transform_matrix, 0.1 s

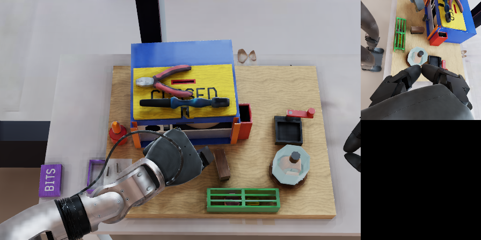R 304 -245 189, 23 63 -74, 95 2 31, 0, tips -10 74 122, -9 82 120, -47 34 57. L 310 30 86, 15 0 -99, 41 -91 6, 41, tips 27 52 121, 31 103 127, 51 33 44. Camera 3 2 892, 45 3 -89, 4 -100 -1
right matrix: -0.210 0.950 0.230 0.304 0.774 0.019 0.632 -0.245 0.597 0.311 -0.740 0.189; gripper: 0.000; thumb: -0.010 0.074 0.122; index: -0.009 0.082 0.120; middle: -0.047 0.034 0.057
left matrix: 0.900 0.410 0.149 0.310 0.415 -0.910 0.000 0.030 0.135 0.062 -0.989 0.086; gripper: 0.041; thumb: 0.027 0.052 0.121; index: 0.031 0.103 0.127; middle: 0.051 0.033 0.044

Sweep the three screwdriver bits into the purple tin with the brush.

right matrix: -0.210 0.951 0.228 0.304 0.774 0.019 0.633 -0.245 0.597 0.310 -0.740 0.188; thumb: -0.009 0.075 0.122
left matrix: 0.952 0.230 0.201 0.329 0.225 -0.973 0.051 0.006 0.207 -0.003 -0.978 0.090; gripper: 0.038; thumb: 0.028 0.052 0.121
